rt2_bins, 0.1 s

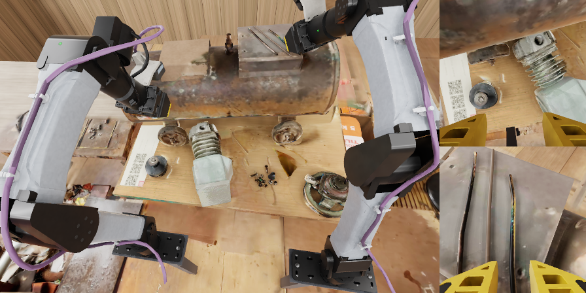R 473 -108 351, 63 42 -66, 57 -82 1, 20. L 274 227 282, 40 -11 -91, -13 -99 6, 39. Camera -90 -20 694, 54 14 -83, 14 -99 -7

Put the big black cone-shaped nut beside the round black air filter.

0 122 123 130 128 129 125 188 128 117 124 127 132 123 152
